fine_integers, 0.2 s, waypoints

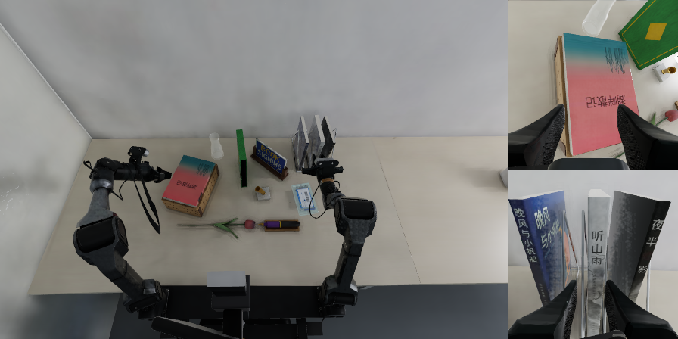R 524 -316 129, 98 4 -19, 4 -100 -2, 29. L 416 303 187, 40 -52 -76, -40 -84 37, 55. Camera -100 -24 1043, 53 -2 -85, -2 -100 1
52427,-31626,12908,-23942,-262,-19733,2929,41576,30323,18730,25356,-4091,6933,5505

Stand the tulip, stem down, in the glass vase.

51621,-32037,13081,-23923,-270,-19872,3008,41559,30309,18714,25352,-4087,6925,5596
